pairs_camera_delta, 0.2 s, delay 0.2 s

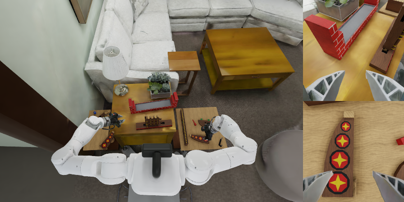R 457 289 1366, -18 48 86, 12 -86 50, 72. L -245 149 1343, 59 -6 81, 62 68 -40, 34. Camera 1389, -1 -50 -87

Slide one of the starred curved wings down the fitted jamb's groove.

R: position x=+0 y=+17 z=-8 rotation rx=+0.2 ry=-2.4 rz=+1.8 grip=-1 | L: position x=+0 y=+0 z=+0 grip=+1
